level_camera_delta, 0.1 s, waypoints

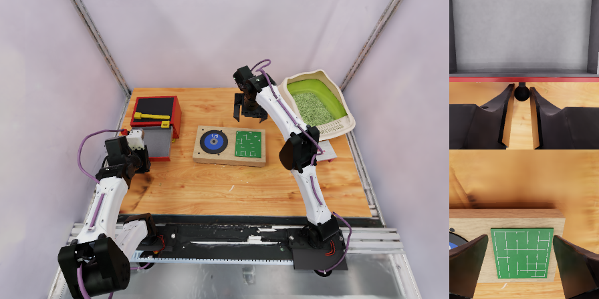R 95 725 576, 5 92 38, 100 -2 -8, 83. L -326 748 378, 0 72 69, 100 -1 2, 20. Camera 854, -1 86 50, 100 2 0

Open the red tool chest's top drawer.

R501536498501500500477 L500485492498500501516
